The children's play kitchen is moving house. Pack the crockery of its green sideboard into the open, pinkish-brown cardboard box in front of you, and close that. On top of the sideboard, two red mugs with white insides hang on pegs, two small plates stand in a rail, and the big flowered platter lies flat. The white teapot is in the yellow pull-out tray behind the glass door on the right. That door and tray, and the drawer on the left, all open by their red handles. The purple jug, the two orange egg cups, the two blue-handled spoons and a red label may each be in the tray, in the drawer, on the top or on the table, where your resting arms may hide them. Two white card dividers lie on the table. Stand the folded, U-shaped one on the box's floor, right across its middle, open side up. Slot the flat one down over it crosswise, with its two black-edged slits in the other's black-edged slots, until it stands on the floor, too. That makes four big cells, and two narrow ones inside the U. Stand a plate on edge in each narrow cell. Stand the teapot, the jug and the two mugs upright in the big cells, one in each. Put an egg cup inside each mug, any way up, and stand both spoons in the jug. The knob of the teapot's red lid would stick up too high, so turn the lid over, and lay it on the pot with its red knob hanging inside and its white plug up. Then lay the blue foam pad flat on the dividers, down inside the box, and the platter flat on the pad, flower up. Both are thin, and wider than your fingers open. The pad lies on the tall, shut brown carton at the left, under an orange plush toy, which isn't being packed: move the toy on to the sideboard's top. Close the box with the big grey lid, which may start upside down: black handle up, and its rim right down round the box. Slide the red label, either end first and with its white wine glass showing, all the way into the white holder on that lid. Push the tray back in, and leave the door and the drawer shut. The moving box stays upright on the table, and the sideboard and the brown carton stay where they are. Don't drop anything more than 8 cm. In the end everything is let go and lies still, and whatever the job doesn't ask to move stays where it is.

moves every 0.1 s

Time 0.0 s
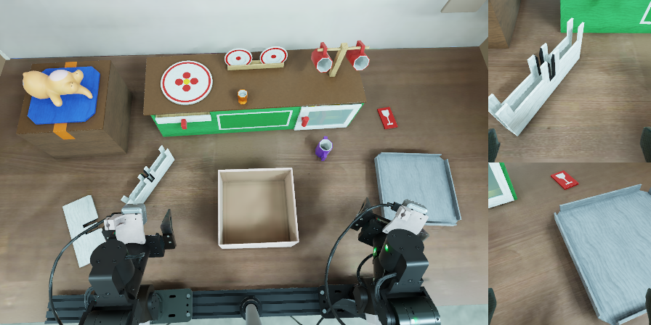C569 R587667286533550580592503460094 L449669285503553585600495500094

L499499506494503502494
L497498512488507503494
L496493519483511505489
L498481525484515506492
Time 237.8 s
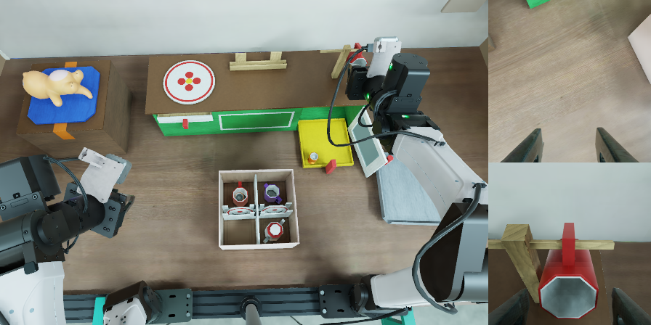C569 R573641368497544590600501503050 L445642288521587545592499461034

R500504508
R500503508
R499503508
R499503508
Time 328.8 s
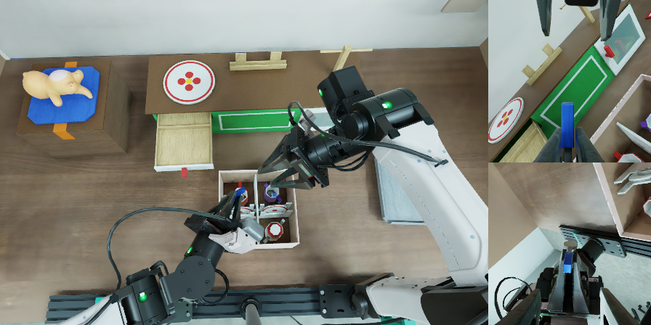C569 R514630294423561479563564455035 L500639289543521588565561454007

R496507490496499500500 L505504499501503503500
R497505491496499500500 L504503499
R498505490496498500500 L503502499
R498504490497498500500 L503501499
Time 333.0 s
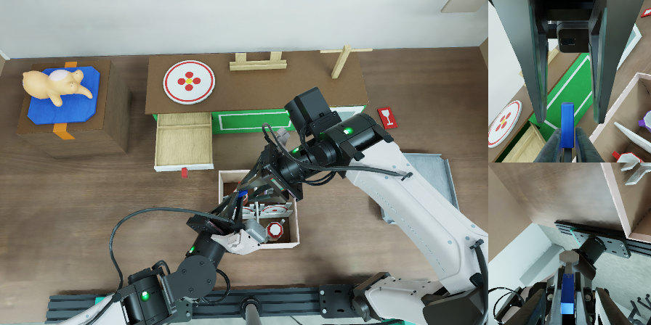C569 R504638288424560474564562455028 L501640288544521587562562453007

R500500500500500500494
R500499500500500500494
R500500500500500500494
R500499500500500500494
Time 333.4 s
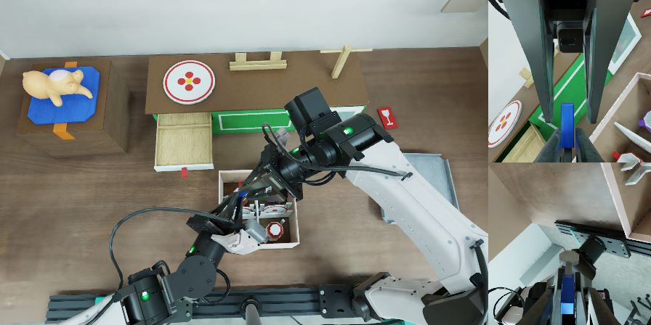C569 R504638288424560474564562455019 L501640288544521587562562453007

R500500500500500500494
R500500500500500500494
R500500500500500500494
R500499500500500500495
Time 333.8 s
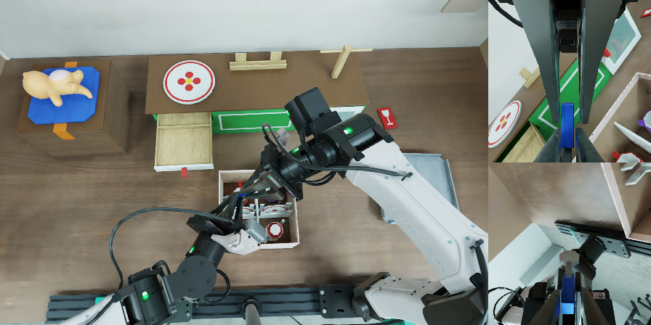C569 R504638288424560474564562455009 L501640288544521587562562453007

R500499500500500500495
R500500500500500500495
R500500500500500500495
R500500500500500500495
R500500500500500500495
R500500500500500500507
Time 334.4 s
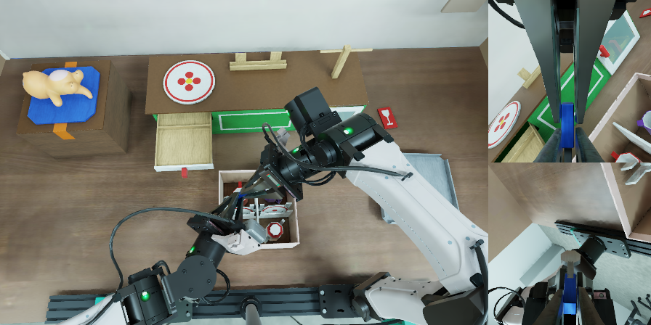C569 R504638288424560474564562454007 L501640288545522587562562453007

hold
hold
hold
L500499500500500500516
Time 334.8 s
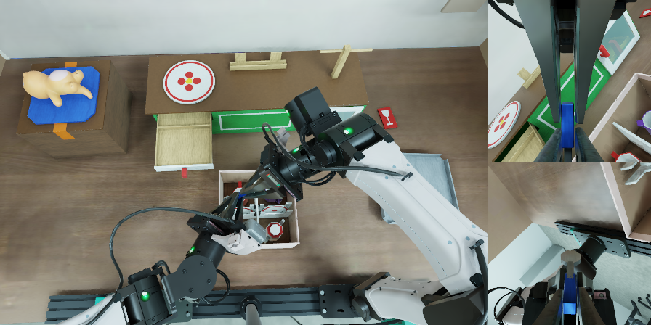C569 R504638288424560474564562454007 L501640288545522587562562453010

L500499500500500500516
L500499500500500500509
hold
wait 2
R504502504503498495500 L493496487
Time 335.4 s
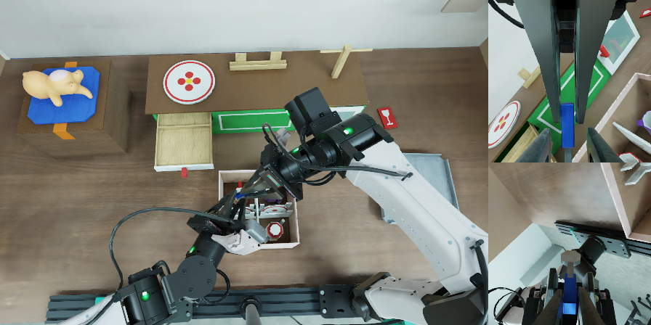C569 R504638288425560474565561454007 L501641288545523586561563452022

R509504508506497490500 L487494474
R508503512509496490500 L486489474501498497500
R511506521512494487500 L480486481495492494500
R516511524512493482500 L475489484488487494500
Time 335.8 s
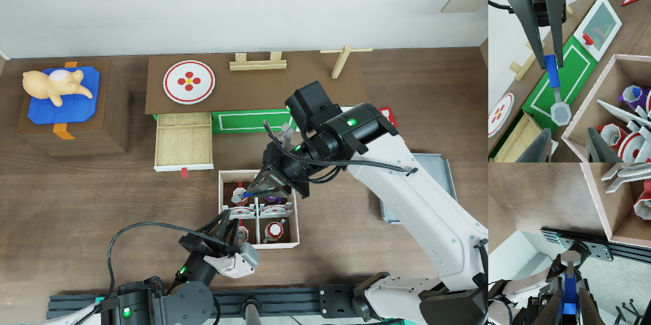C569 R508637289433570475573555461007 L497643278545531584554565447022

R520512528514491480500 L472482491484484488500
R522512530515490479500 L471476498483481481500
R522513528515488478500 L467481504481481481500
R521514527514487478500 L466486505480482482500
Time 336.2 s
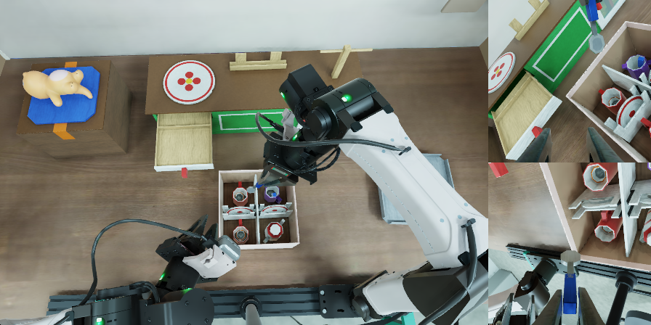C569 R514639295452585478587542475007 L485641276532545583566553446022

R521515526513487478500 L464490507479485483500
R520516524512486478500 L465493507478488485500
R514513519508489483500 L480495502484496489500
R513514517507489483500 L486497500485502491500
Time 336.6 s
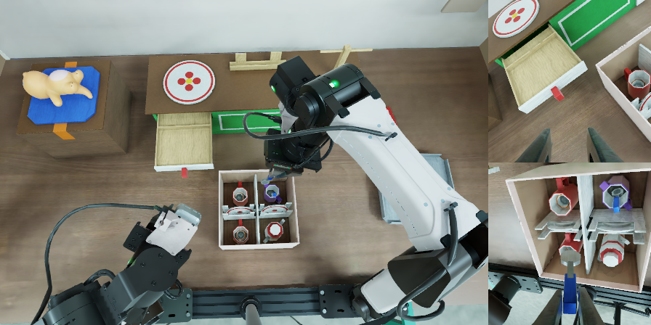C569 R519641299472594482596527489007 L471640281520558579583533455022

R512515516507488482500 L481499502483502493500
R510514514506490485500 L485497501487503495500
R508515513506489484500 L491496502487508494500
R509517512505488482500 L487499505484508494500
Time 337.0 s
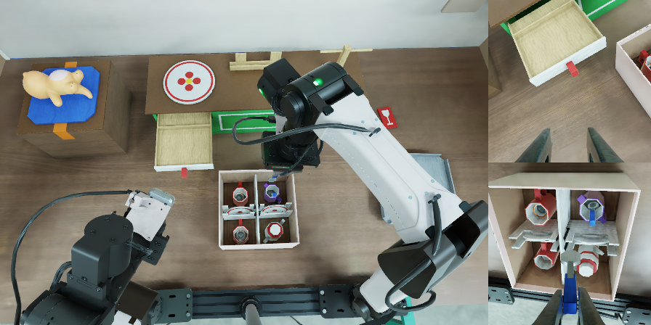C569 R521644301487598485599513501007 L459642283514570570589521460022

R506515511504490485500 L489497506488507494500
R505524511502494489500 L494494507491509493500
R504528510500497492500 L493492506492508494500
R503533507498498493500 L488491509493505495500
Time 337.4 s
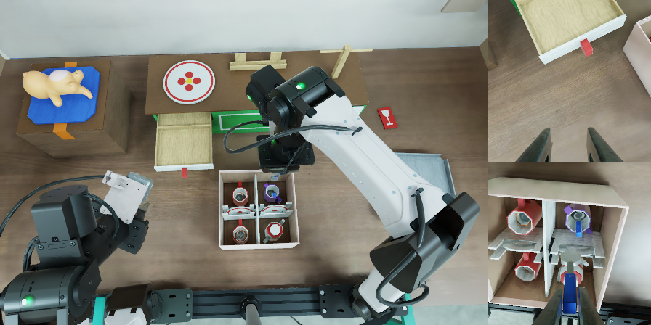C569 R521649303496599488600505508007 L452643285516580557591509461022

R503530504496499493500 L493492508496505496500
R503522502496499495500 L494492506497504497500
R503515502498499496500 L494491504497503498500
R502512502498499496500 L493492505497502498500
